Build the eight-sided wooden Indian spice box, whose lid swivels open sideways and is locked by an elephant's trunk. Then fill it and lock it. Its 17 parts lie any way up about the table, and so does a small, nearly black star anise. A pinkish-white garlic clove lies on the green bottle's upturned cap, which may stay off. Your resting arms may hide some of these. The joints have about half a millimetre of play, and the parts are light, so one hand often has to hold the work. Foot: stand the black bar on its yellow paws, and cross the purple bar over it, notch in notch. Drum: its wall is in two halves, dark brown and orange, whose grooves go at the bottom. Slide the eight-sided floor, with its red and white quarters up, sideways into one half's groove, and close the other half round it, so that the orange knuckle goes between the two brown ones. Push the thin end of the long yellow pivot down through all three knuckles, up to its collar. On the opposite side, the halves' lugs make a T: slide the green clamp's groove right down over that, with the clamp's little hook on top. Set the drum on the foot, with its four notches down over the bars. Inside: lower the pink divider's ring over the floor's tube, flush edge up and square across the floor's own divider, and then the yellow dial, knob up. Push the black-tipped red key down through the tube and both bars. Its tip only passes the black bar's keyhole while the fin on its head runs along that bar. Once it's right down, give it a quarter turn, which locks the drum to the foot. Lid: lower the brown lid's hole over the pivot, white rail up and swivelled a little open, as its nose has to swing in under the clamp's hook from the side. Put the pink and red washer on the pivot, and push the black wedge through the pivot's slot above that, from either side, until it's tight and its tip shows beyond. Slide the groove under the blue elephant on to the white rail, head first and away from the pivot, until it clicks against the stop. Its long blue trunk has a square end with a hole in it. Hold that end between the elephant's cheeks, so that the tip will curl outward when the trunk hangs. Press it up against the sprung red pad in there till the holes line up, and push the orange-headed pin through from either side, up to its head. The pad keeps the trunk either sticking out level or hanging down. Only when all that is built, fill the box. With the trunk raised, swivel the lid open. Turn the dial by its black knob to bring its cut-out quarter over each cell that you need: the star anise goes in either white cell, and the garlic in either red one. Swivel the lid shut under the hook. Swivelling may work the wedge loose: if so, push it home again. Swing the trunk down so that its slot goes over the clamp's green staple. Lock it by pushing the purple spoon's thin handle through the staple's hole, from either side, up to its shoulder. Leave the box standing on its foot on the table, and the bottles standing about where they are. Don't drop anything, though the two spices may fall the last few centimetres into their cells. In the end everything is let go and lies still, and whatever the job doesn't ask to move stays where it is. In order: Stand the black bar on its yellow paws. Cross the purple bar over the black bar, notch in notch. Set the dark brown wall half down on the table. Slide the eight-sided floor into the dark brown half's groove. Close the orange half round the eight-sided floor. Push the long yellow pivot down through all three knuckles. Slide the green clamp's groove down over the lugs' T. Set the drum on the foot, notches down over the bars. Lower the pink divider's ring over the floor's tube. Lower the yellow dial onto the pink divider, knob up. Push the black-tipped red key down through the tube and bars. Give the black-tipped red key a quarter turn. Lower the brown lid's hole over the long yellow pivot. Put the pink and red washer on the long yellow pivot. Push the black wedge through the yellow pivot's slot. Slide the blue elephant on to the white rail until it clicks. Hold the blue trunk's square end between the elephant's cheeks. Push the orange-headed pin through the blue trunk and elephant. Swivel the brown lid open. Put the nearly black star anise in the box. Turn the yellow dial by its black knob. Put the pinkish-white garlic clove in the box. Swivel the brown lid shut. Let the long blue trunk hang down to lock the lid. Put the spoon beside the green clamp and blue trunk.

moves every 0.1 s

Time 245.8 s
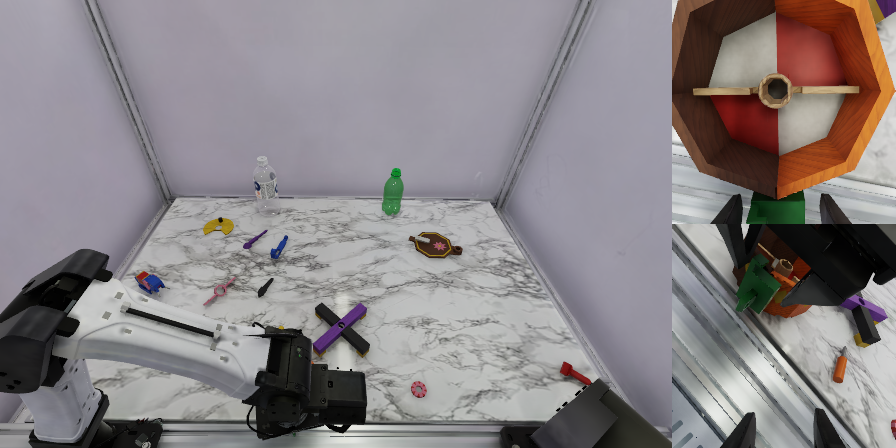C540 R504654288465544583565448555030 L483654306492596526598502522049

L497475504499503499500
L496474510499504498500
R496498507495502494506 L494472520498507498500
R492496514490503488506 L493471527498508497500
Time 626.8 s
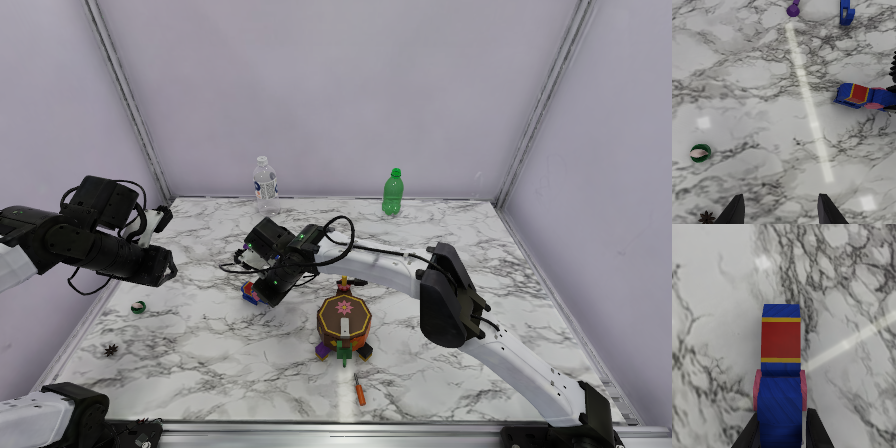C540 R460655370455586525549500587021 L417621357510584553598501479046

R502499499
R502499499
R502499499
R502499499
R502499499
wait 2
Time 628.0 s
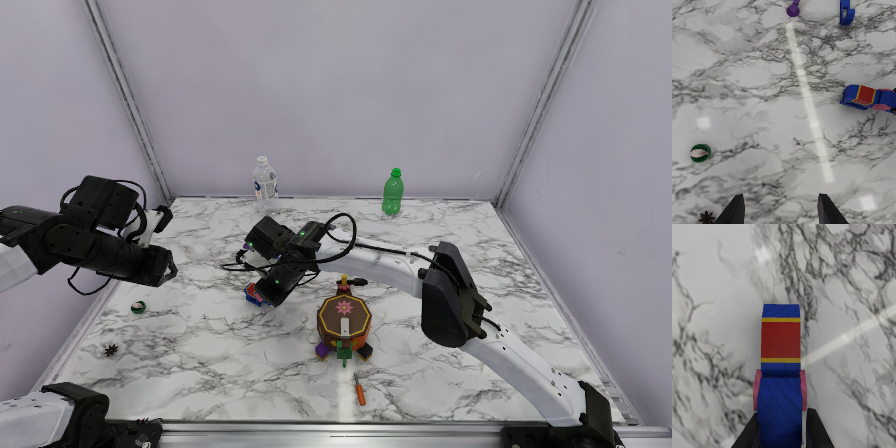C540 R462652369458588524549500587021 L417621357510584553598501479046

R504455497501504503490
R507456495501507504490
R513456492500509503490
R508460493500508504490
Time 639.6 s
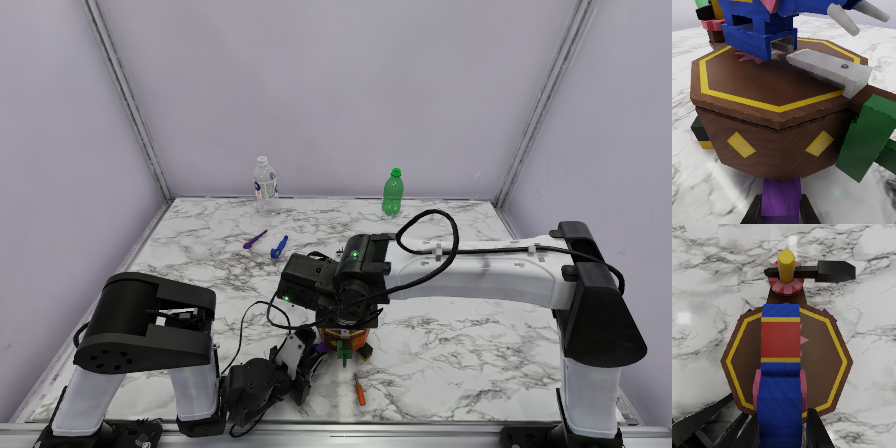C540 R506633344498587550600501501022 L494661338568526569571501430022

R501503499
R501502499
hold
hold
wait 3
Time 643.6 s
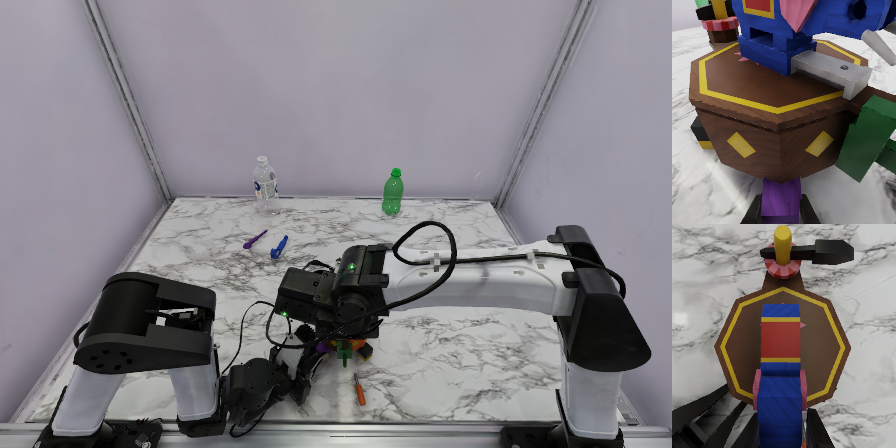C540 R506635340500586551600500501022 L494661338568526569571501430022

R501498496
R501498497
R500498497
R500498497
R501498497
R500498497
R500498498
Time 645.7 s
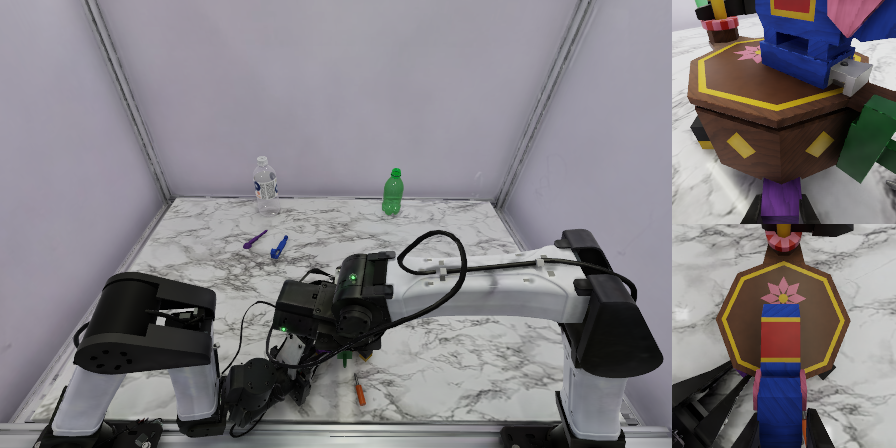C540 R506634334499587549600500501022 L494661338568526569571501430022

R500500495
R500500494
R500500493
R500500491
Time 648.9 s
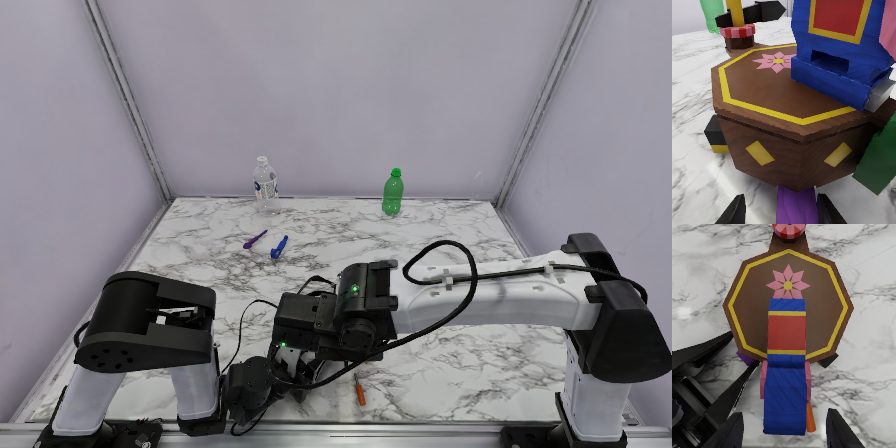C540 R506634330498587549600502501044 L494660339567524570572500431045

L499502498
L498502499
L498502499
L498502499
L498502499
L498502499
hold
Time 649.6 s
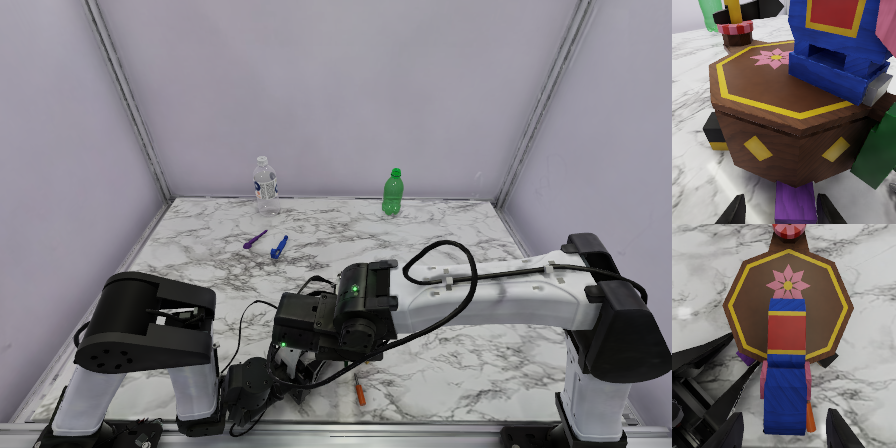C540 R506634330498587549600502501044 L494661339567525570572501430045

hold
hold
hold
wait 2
R500496499 L499498497
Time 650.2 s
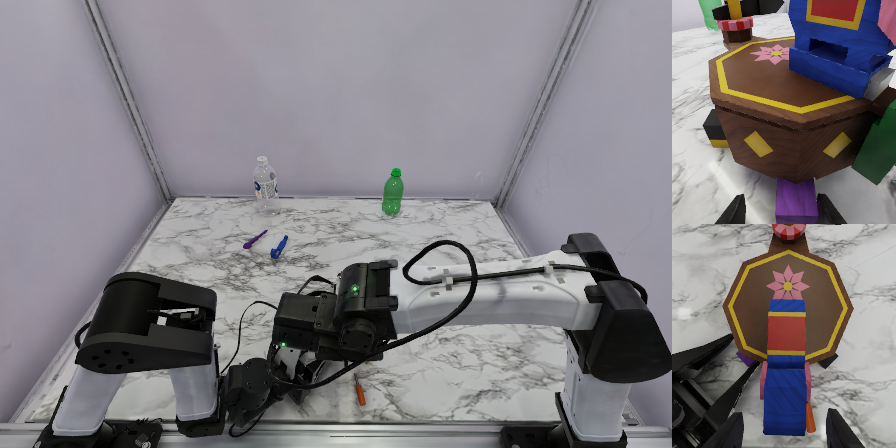C540 R506634330498587549600502501044 L493661338567525570572501430045

R500491497 L497497493500501500500
R500487491 L494495490
R502485486501500499500 L491493490
R504502479506499497500 L491486493501498498500
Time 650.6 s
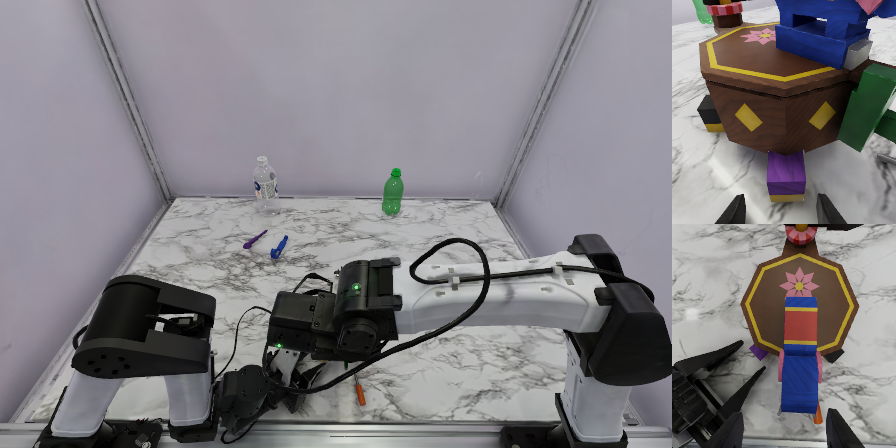C540 R504630328495586550600504502044 L491663335568528567569503428045

R505519475512498497500 L490481496502497497500
R507525481511499497500 L493480500503496496500
R510534483514499498500 L492477508504494497500
R509535486516499501500 L492475514505492498500
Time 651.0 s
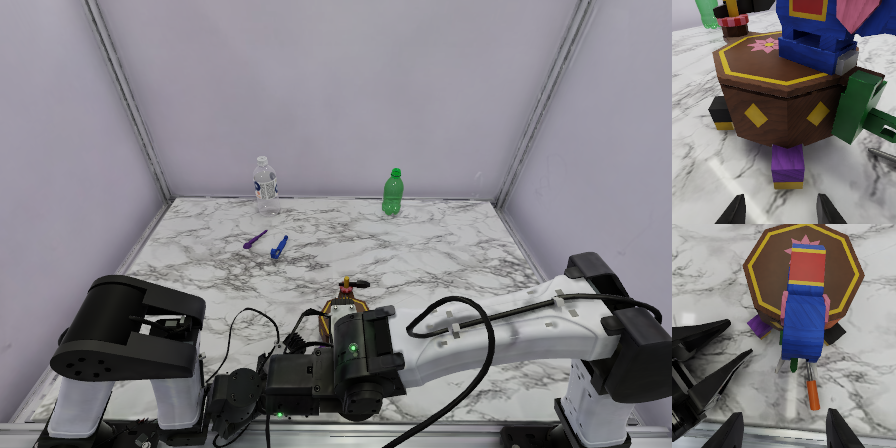C540 R505636319495580559600501508044 L489660333568526568570503429045

R509533489516499502500 L493473516506492498500
R512534485517497504500 L491468519508491499500
R512532484518496507500 L487468525509489502500
R513528489516498507500 L486473525509489503500
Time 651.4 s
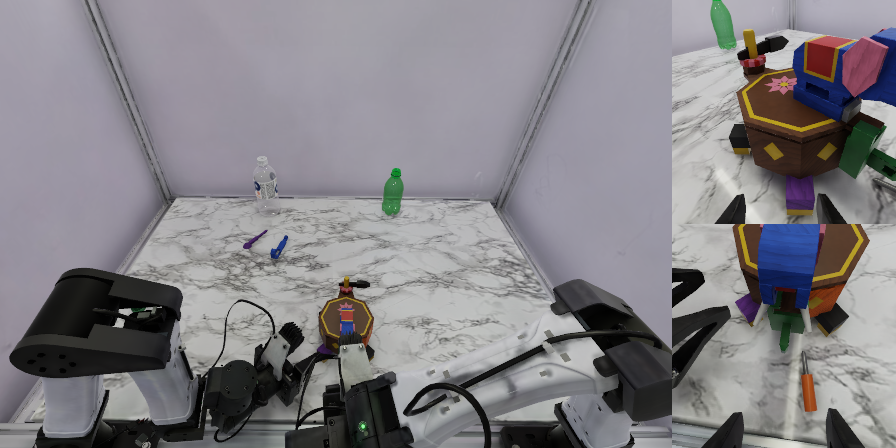C540 R509647313490570570599500514044 L489651336566520573574504433045

R513522490515497508500 L482469529509487503500
R513518493514497510500 L480469530510486505500
R518521494515496509500 L478467533510485506500
R518519499513497508483 L476465537509485508500
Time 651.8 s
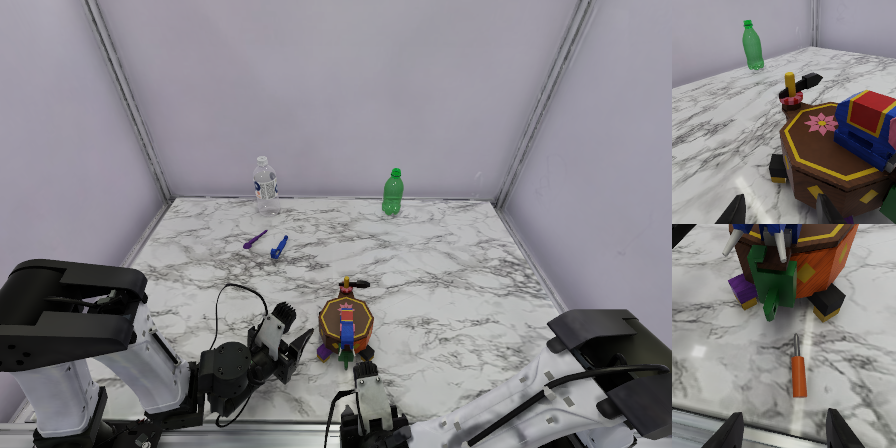C540 R513654309481560578598504520042 L484642343558514580580510441045

R513515502512497508483 L476468539507486510500
R510514507511497508489 L477469540506486512500
R509510508508499506500 L479473543503488515500
R507507506506499503500 L481477544499490517500
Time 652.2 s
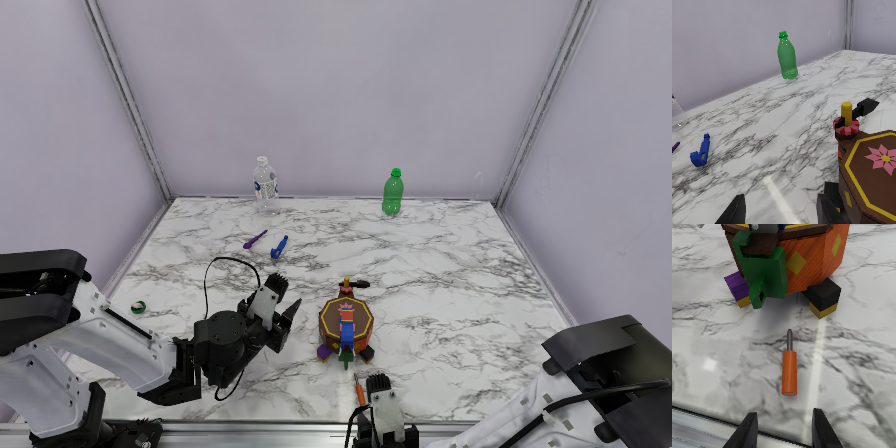C540 R515657309475552581597510524028 L478633354546514588586520452045

R504503504504500501500 L486486533498493515500
R506503504503500500500 L486493529494496515500
R508504504503500498500 L486500526490499516500
R509504504503500497500 L479499529485499516500
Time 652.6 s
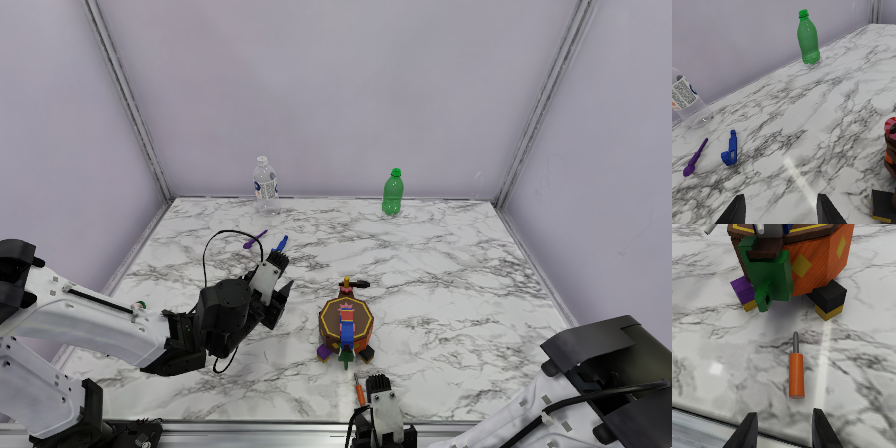C540 R515657309473550582596513524028 L473631364538525589585528456045

R509504504502500497500 L476494528483499514500
R506503503 L472496520480500512500
R504501501 L469502513477500512500
L463505505474499510500
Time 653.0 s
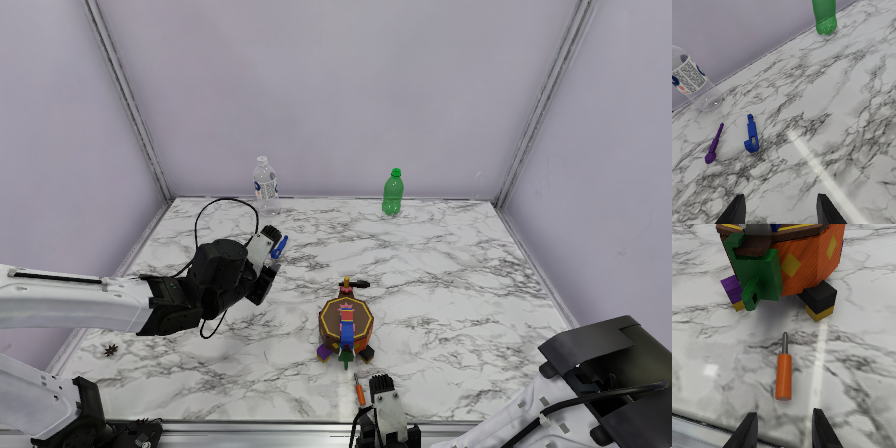C540 R516658310474550583597510524028 L465629371532543585583530453045

L460503499472498508500
L457499491471497505500
L455496484470497503500
L457495477471496501500
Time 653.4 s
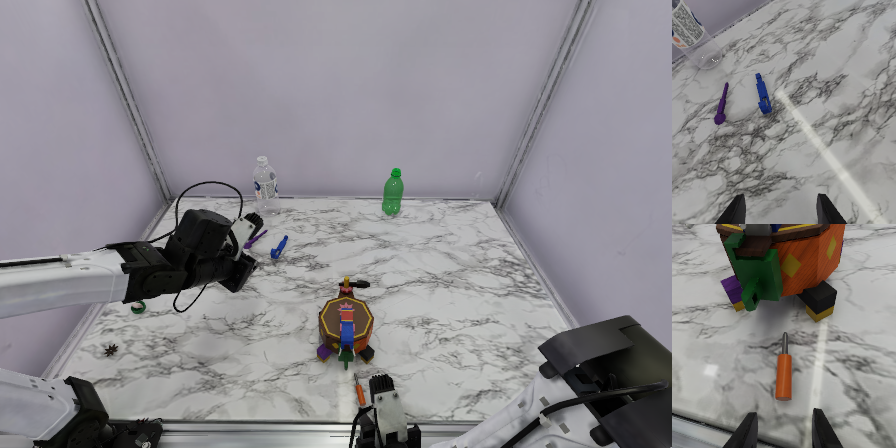C540 R516658310474550583597510524028 L453628372527564572584522450045

L461495473474496500500
L468495472477497500500
L474494474481497499500
L479491478485497498500
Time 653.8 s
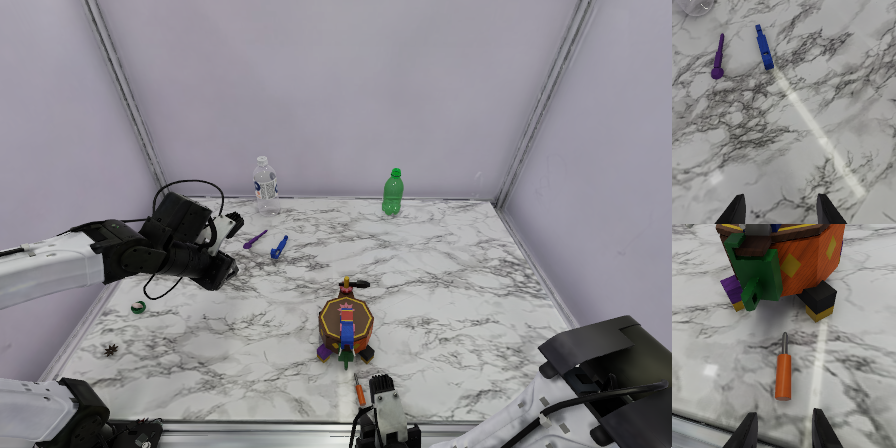C540 R517658310474550583597510524028 L444628366524578558586512450045

L483490481488497498500
L485488485491497497500
L487487488493497497500
L488486490494496497500
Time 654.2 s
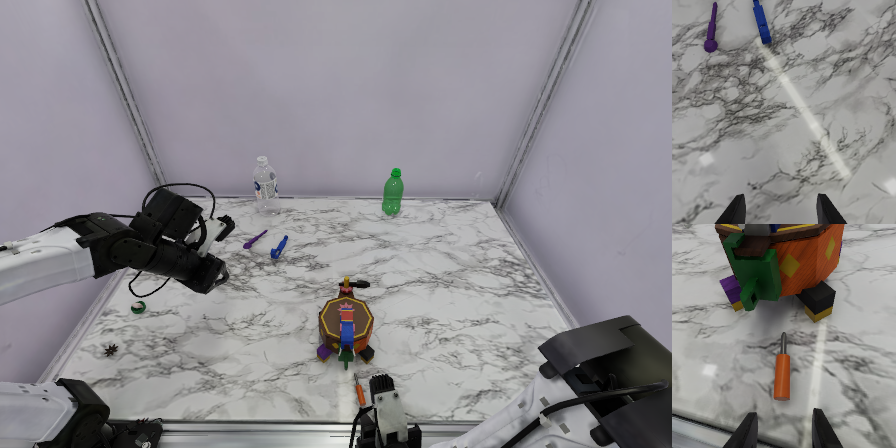C540 R517658310475550583597509524028 L440628361523583551586506450045

L490485491495497497500
L490485492496497497500
L491485494497497497500
L492486496498497498500
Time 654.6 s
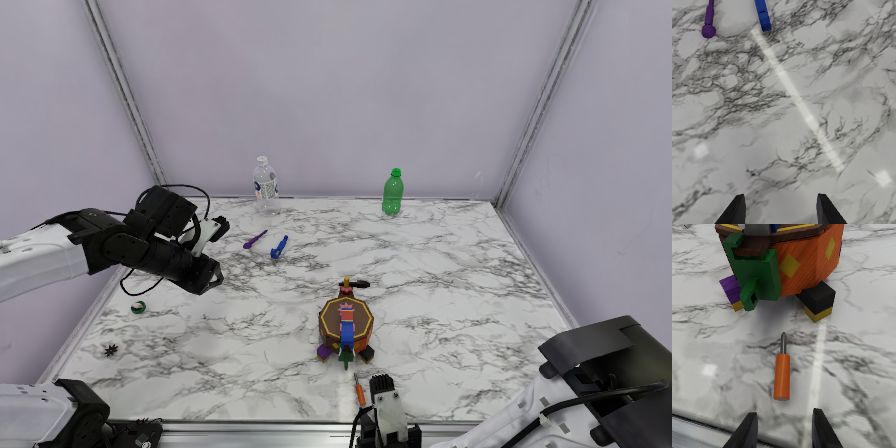C540 R517658310475550583597509524028 L438628359523585547587503451045

L495486498499497498500
L496487499500498498500
L496487500500498498500
L496487500501498498500
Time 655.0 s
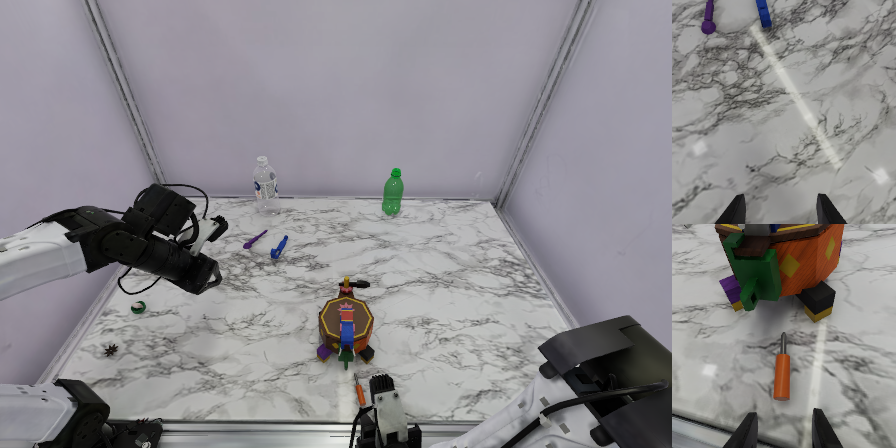C540 R517658310475550583597509524028 L438627359523585547588503452045

L497488500501498498500
L498493499
L499498499
hold
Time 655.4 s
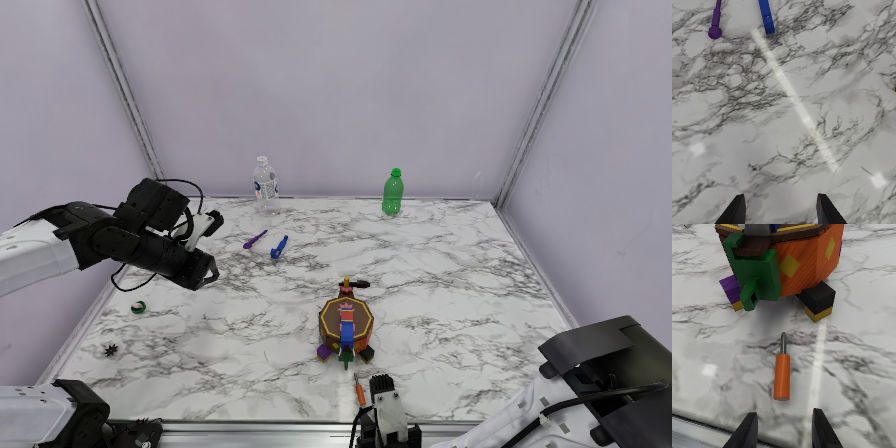C540 R517658310475550583597509524028 L437624359524585548588502453045

hold
hold
hold
R501486506499501499500 L509498499501507503484
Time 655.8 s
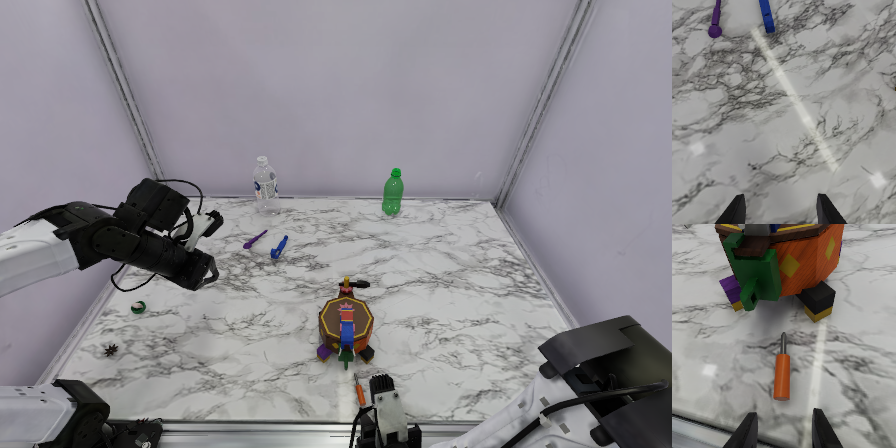C540 R517658310475550583597509524028 L437624359524585548588501453042

R503472511498502497500 L517496498501514507484
R502472511498502497500 L517496497501514507489
R505476522494503493500 L519498495501517509500
R510487531490504488500 L517501493501518510500
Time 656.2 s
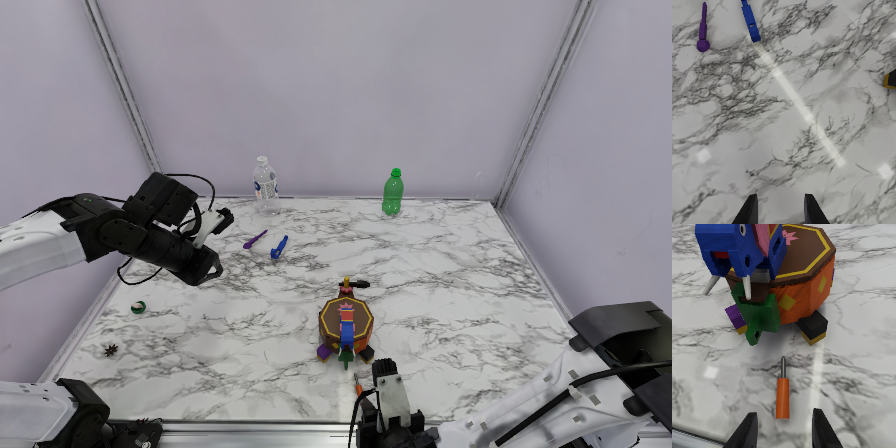C540 R517650314477551583597510521028 L442622359526585546583505444030

R514495535488504484500 L517500493502518511500
R517496536485502484500 L518500493502519511500
R518496533483499484500 L517500493503519512500
R517496532482498485500 L516500494503518512500
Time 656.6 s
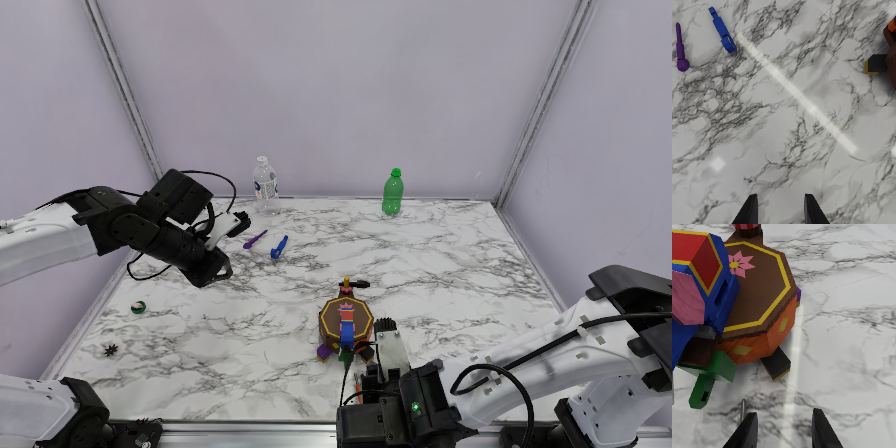C540 R523646327490561578599500514028 L448621357527586542572511431030

R521496532482496486500 L516501493503518512500
R522497529481494487500 L515501493503518512500
R523496528480493489500 L514501492503518512500
R517498519484493492500 L510502494502514510500
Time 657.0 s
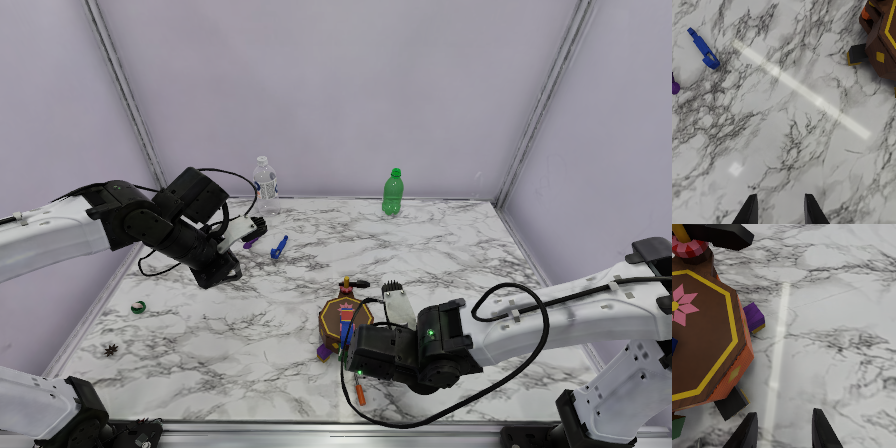C540 R530643339497572569599492512028 L453620356527588539559517421030

R518498517484491493500 L510502493502514510500
R519497516484489495500 L511502493503515510500
R523493521483488496500 L515501491503517511500
R519495517486490498500 L512502493503514509500
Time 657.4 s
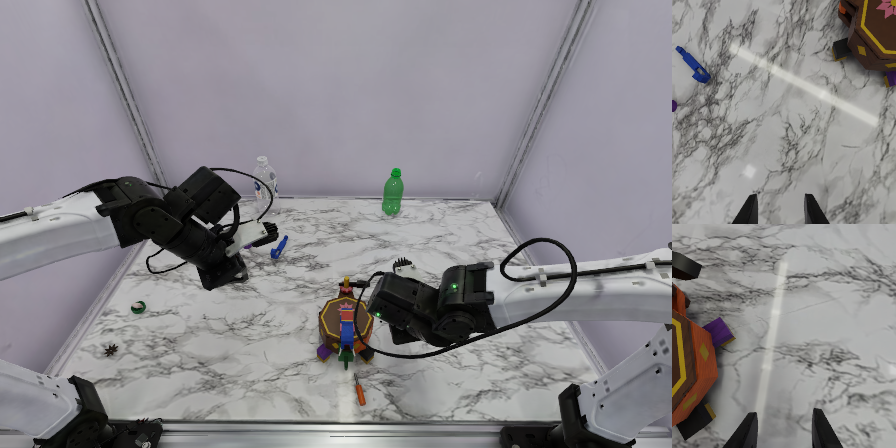C540 R539639348499580560598490516028 L457619354527589537548521415029

R519495513487488499500 L511502493503515509500
R519495511488485500500 L511503492503515510500
R524491514487485502500 L515501490503518511500
R519494511490487502500 L512502492503514509500
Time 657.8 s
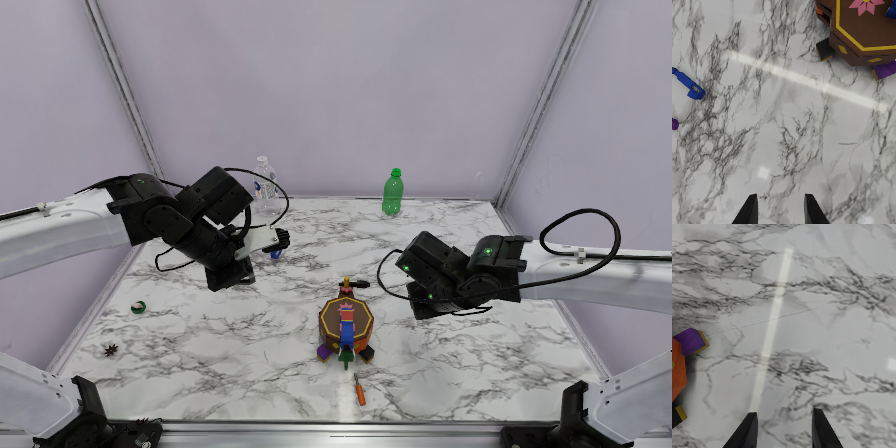C540 R547634354495584554597492522028 L462618352527590536535525410029

R518494507492485502500 L511503491503515509500
R517493506493483503500 L510503490503515510500
R523488509494482505500 L514502489503518511500
R529483510497482506500 L517502487504520511500
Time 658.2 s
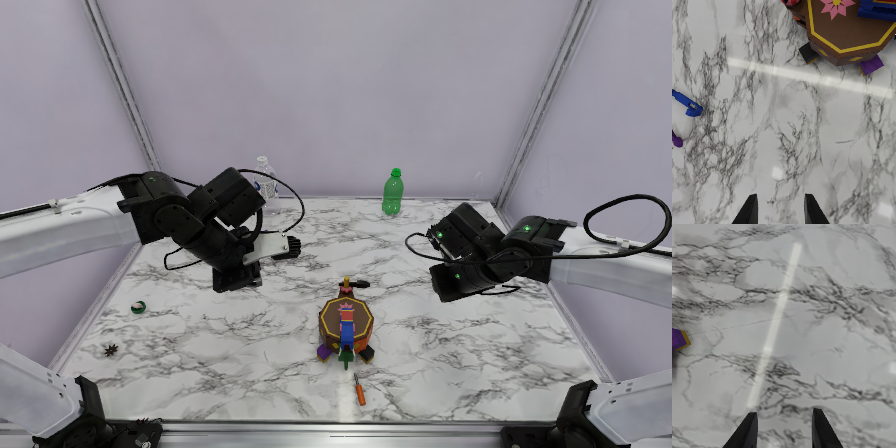C540 R557629359489586550595495529028 L466618350526590534522529407029

R526482506499479506500 L517503486504520512500
R520485503501478506500 L514504486504519511500
R508494500500481505500 L516503485504521512500
R496501497499484504500 L517503483505524513500
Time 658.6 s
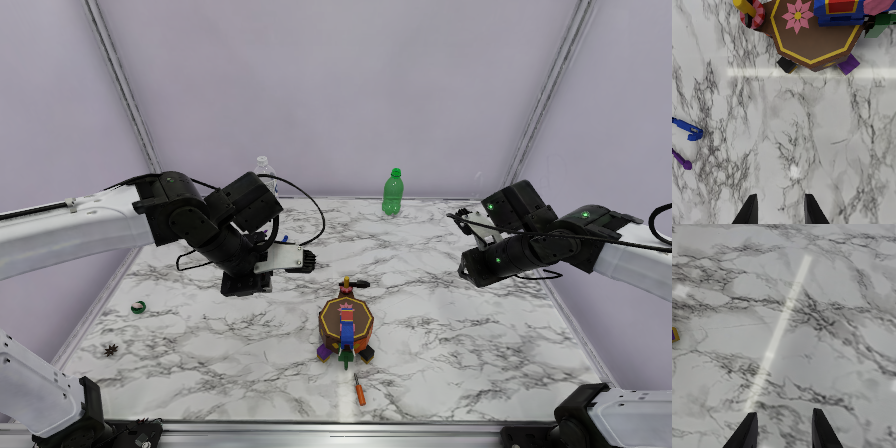C540 R567622362482584551592497539028 L472617346526591531503532405029

R488506496497487503500 L520503481505526514500
R488507497497491503500 L521504479506527515500
R489506499498493503500 L519504478506527515500
R489506500498494503500 L518505477506528515500
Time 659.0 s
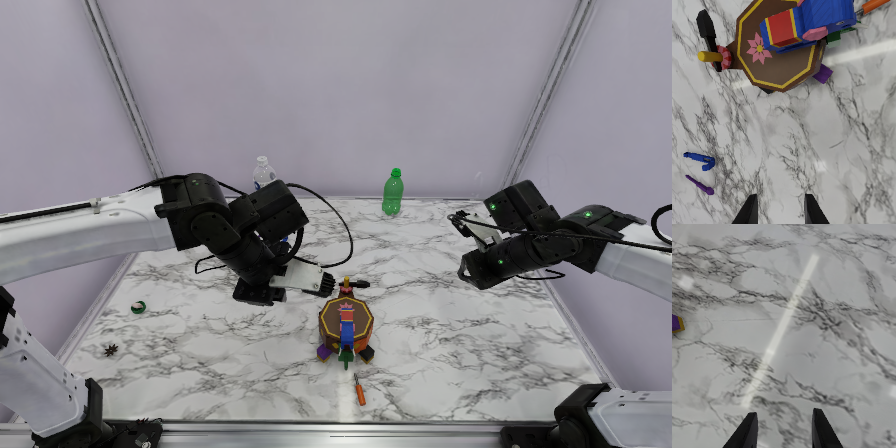C540 R566623360479585548590497544028 L480617341525592529476535409029

R491505501499495503500 L517504476506528515500
R493503502500497503500 L517505476506528515500
R495500503 L516506475507528515500
R497498504 L515507474507528515500
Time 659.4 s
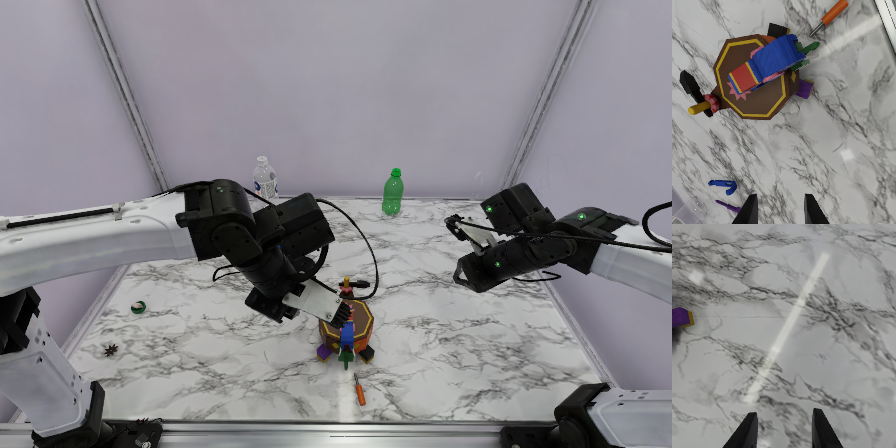C540 R564625360475585546588500548028 L487617333523594527451535420029

R499498503 L514507473507528515500
R501499502 L514506473507528514500
L513508473507528514500
L513509473507528515500
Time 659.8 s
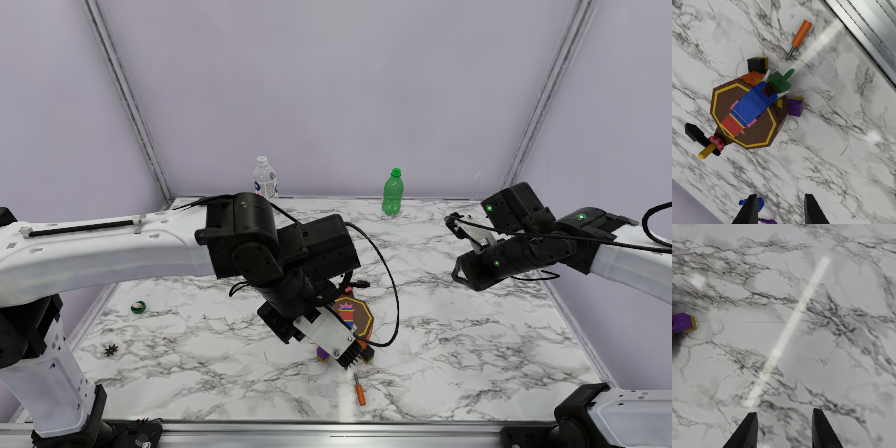C540 R563624361474584547588500548028 L494617325522594525430533437029

L514513472507528515500
L516515472508528515500
L517522471508528516500
L519526471508528517500
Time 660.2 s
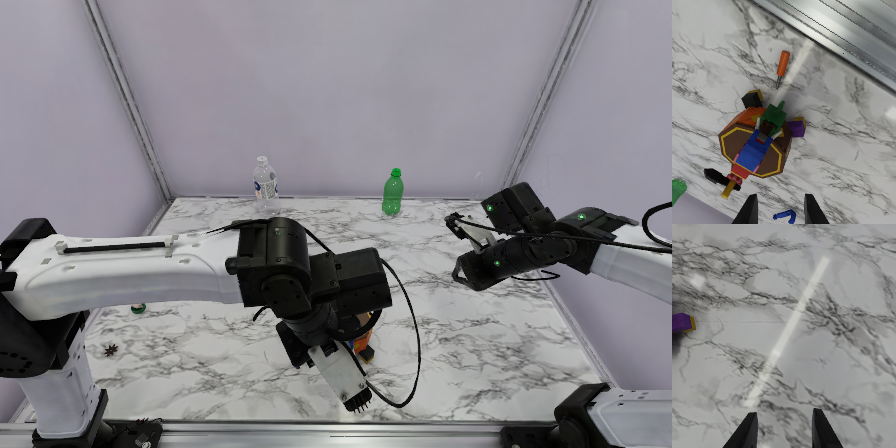C540 R563624361474584547588500548028 L501621317518595525413528458029

L512521480506521513500
L511527487505516512500
L511531492504512511500
L516538493504511511500
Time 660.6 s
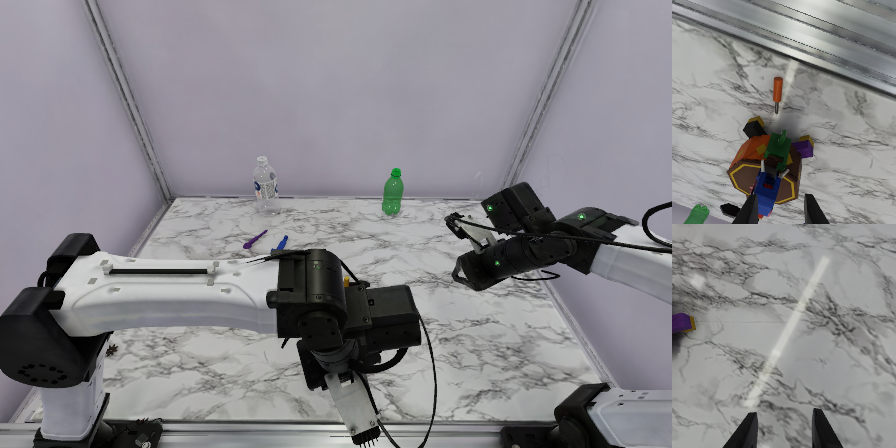C540 R564624361474584547588500548028 L507628312513596524406520472029

L518546494504509511500
L516547496504507510500
L515540496503506508500
L513531497503505505500
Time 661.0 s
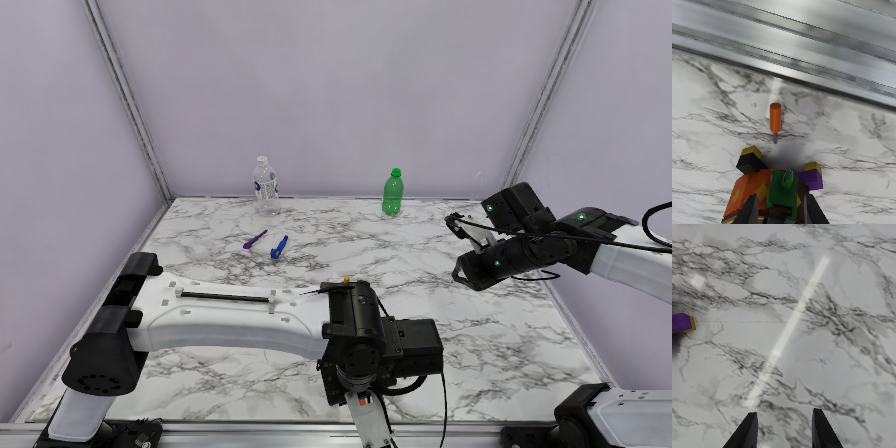C540 R564624361474584547588500548028 L512642312506597524404512475029

L510526498503504504500
L505522499503504504500
L503520499503504504500
L502519499503504504500
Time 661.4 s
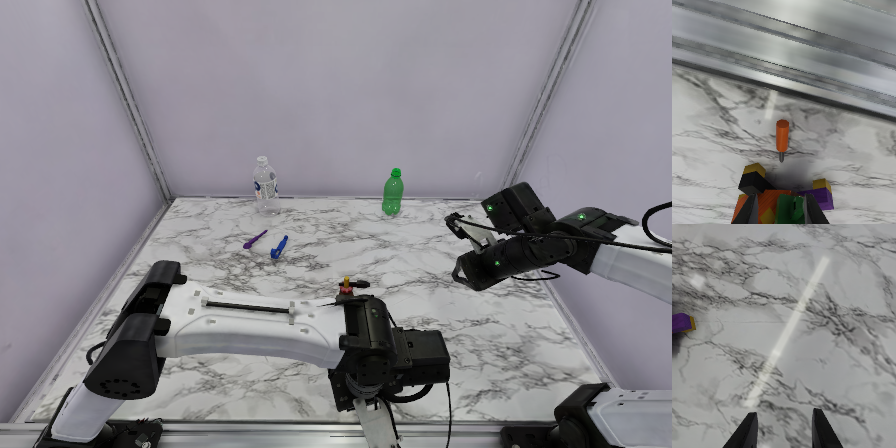C540 R564624361474584547588500548028 L514648313505597524404511475029

L501517498503504503500
L500516498503504504500
L499517498503504504500
L497519498502504506500
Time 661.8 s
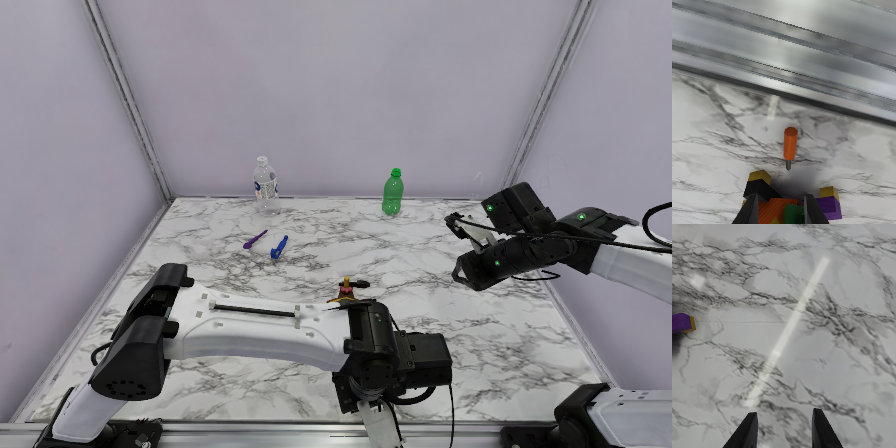C540 R564624361474584547588500548028 L516650313506597525404512476029

L496519498502504506500
L495516497502504506500
L495511497502503505500
L495509497502503504500
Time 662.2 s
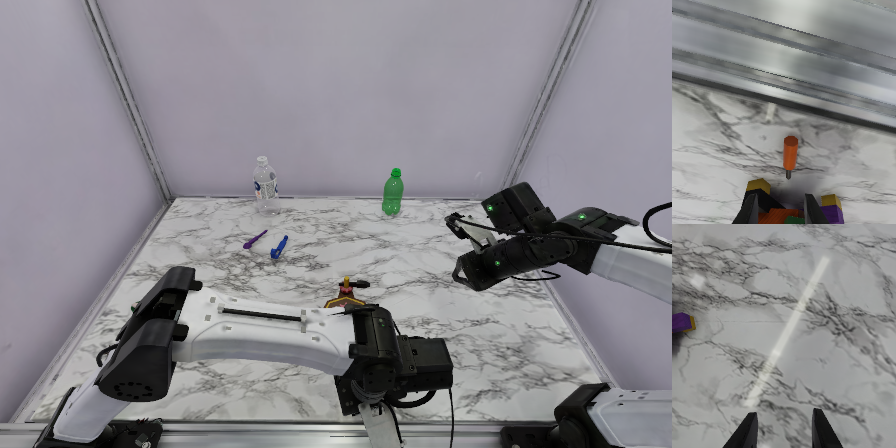C540 R564624361474584547588500548028 L516652313505597525403511476029

L495508497502503504500
L494508497502503504500
L494508497502503505500
L494508497502503505500
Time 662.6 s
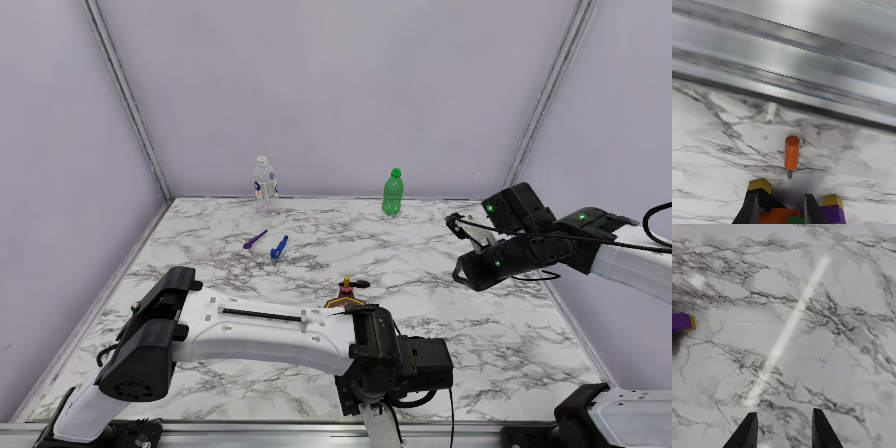C540 R564624361474584547588500548028 L516652313505597525403511477029

L494508498502502504500
L495505499501502503500
L496502499
L496501499
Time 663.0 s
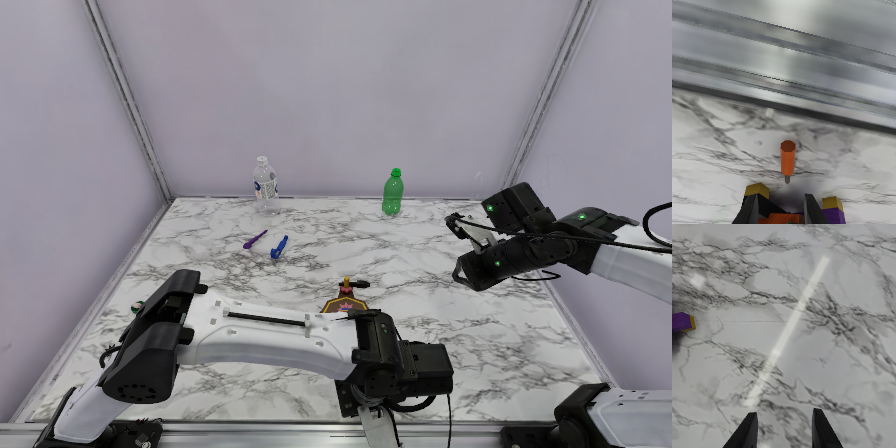C540 R564624361474584547588500548028 L516654313503596526403509478029

L497501500
L497500500
hold
L500498500
hold
L500498500
L500498500
L500498500
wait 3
L500506501
L500513503
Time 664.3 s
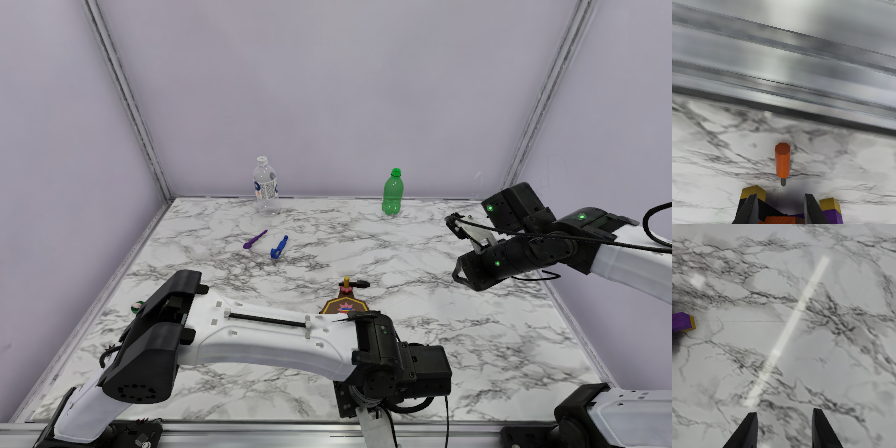C540 R564624361474584547588500548028 L514655313501596526403507479029

L501518504
L504515504
L507513504
L507513504
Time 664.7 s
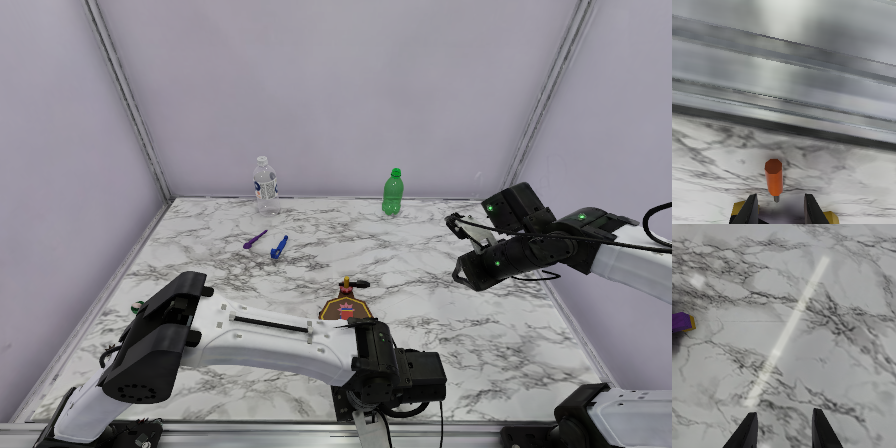C540 R564624361474584547588500548028 L514659313501597526402506479029

L506513505
L506514505
L505515506
L504517507
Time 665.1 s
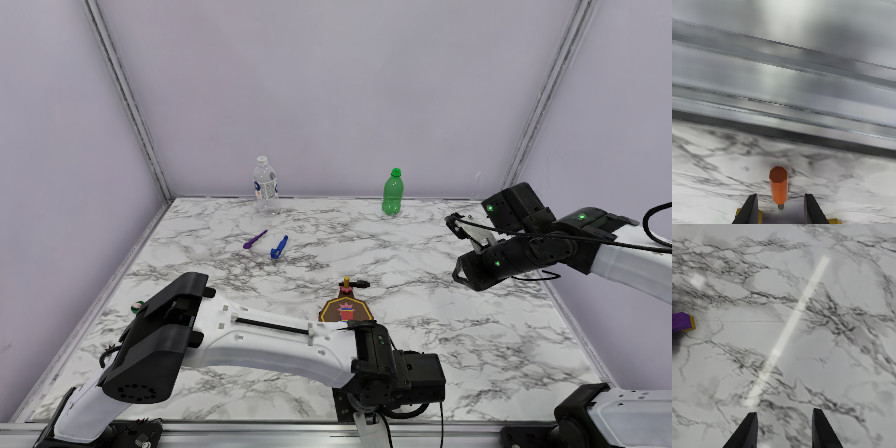C540 R564624361474584547588500548028 L515660313503596526402508480029

L503516507
L502515507
L502513506
L502511507
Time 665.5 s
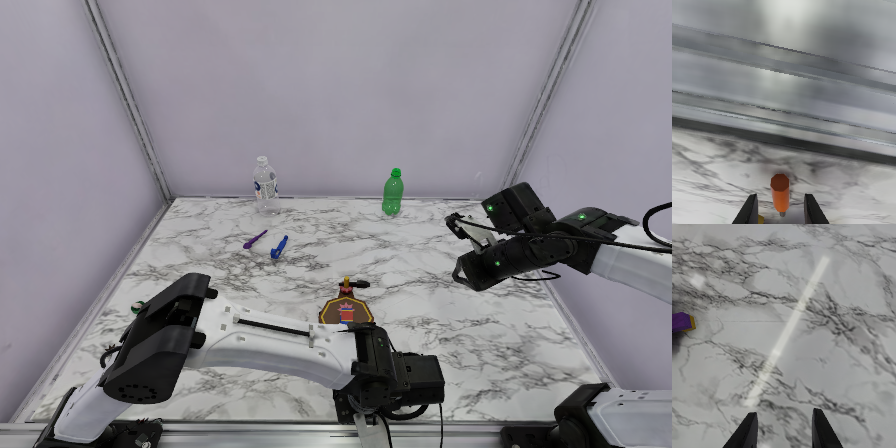C540 R564624361474584547588500548028 L515662313503596526402508481029

L501511506
L501511507
L501510506
L501506505
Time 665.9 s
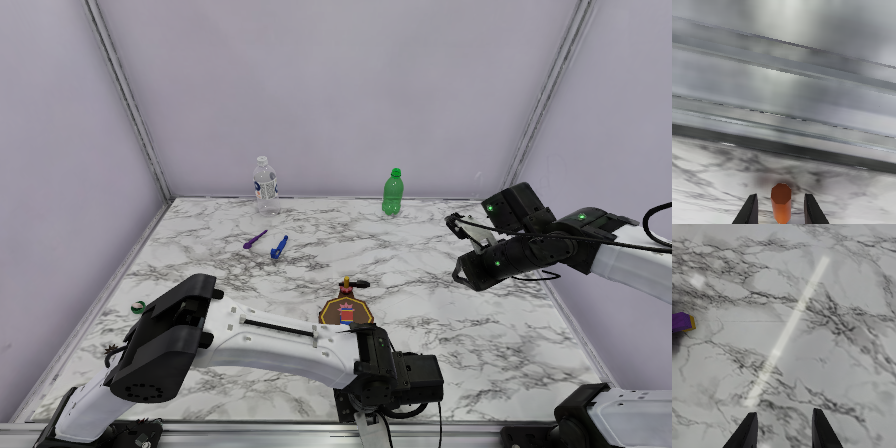C540 R564624361474584547588500548028 L515664315502596526402508480029

L501502502
hold
hold
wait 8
L500499499501500500477
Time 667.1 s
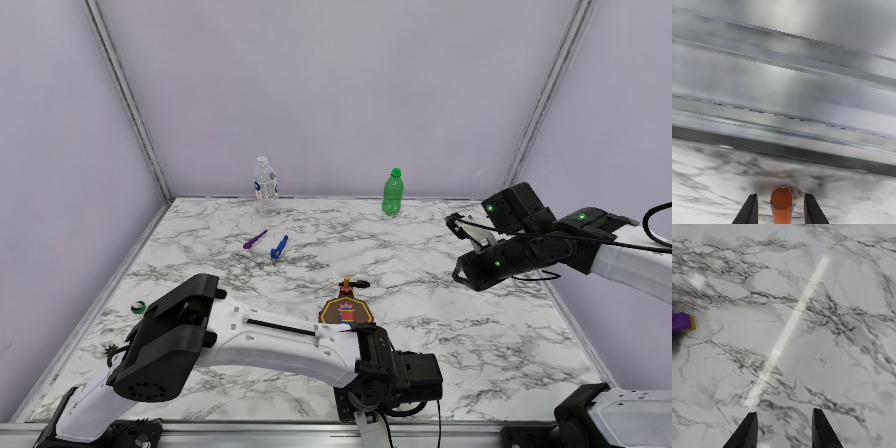C540 R564624361474584547588500548028 L515665315502596526403508479024

L500499499501500500477
L500499499501500500488
hold
hold
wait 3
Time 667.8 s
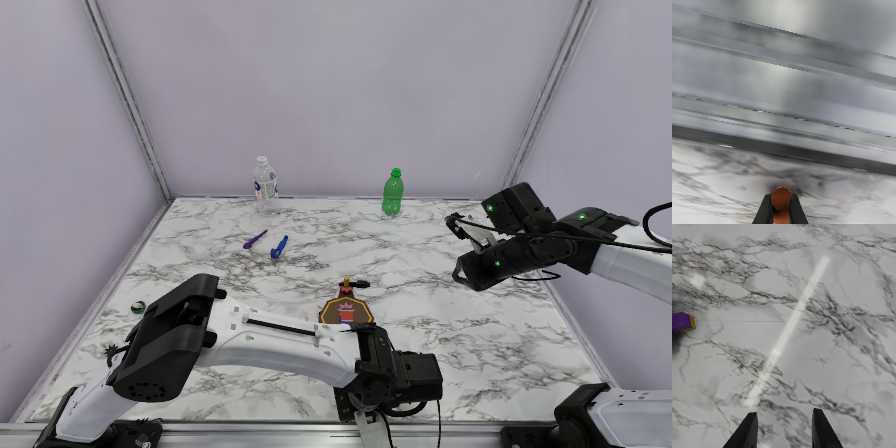C540 R564624361474584547588500548028 L515665315502596527403508479011

hold
hold
L501486501500497498490
L503473503501495496490
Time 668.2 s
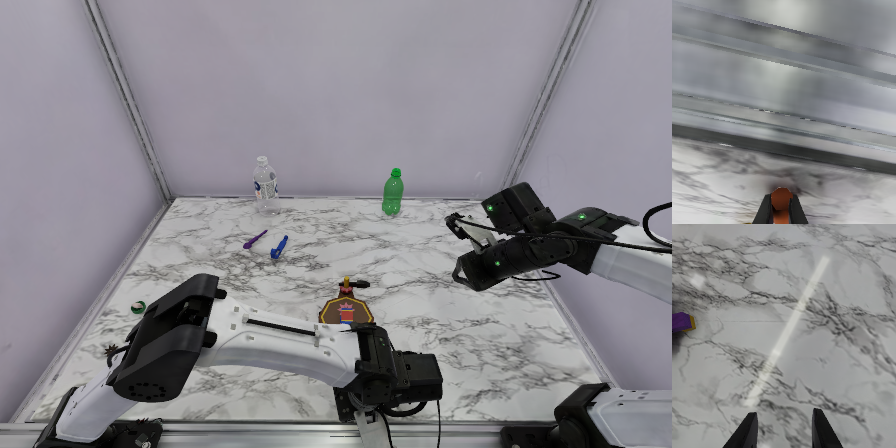C540 R564624361474584547588500548028 L515664315501596527403507479011

L507470506502489491490
L512469508503484486490
L513472510503480482490
L516472511504478479490
